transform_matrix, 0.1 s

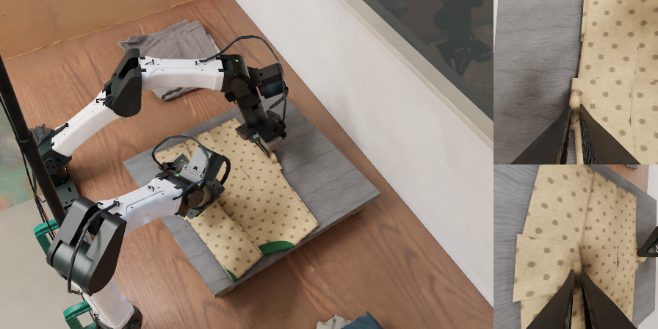R 299 -32 119, 34 46 -82, 90 10 43, 11. L 501 15 105, 14 -48 -86, -99 -8 -12, 12. Camera 26 -756 1221, 29 54 -79, 88 -47 0
right matrix: -0.277 0.897 0.344 0.299 0.882 0.096 0.461 -0.032 0.380 0.431 -0.818 0.119; gripper: 0.011
left matrix: 0.011 -0.990 0.144 0.501 -0.873 -0.080 -0.481 0.015 0.488 -0.120 -0.865 0.105; gripper: 0.012

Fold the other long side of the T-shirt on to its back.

right matrix: -0.176 0.973 0.151 0.319 0.861 0.078 0.503 -0.024 0.478 0.218 -0.851 0.120; gripper: 0.000
left matrix: 0.011 -0.990 0.143 0.501 -0.873 -0.079 -0.482 0.014 0.488 -0.120 -0.864 0.105; gripper: 0.000
